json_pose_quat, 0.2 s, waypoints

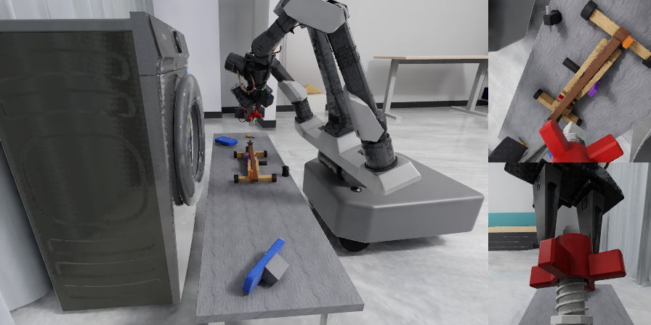R 293 28 536, 5 98 -17, 100 -5 0, 19. L 295 78 587, -3 -62 -78, 84 41 -36, 28. Camera 451 1023 770, -12 -92 -37, -99 13 -1
{"right": {"position": [0.293, 0.028, 0.536], "rotation": [0.443, -0.553, -0.526, -0.470], "gripper": 0.019}, "left": {"position": [0.295, 0.078, 0.587], "rotation": [0.145, 0.453, 0.828, -0.297], "gripper": 0.028}}

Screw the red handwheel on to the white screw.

{"right": {"rotation": [0.444, -0.555, -0.526, -0.468], "gripper": 0.000}, "left": {"position": [0.294, 0.073, 0.580], "rotation": [0.146, 0.461, 0.824, -0.297], "gripper": 0.000}}
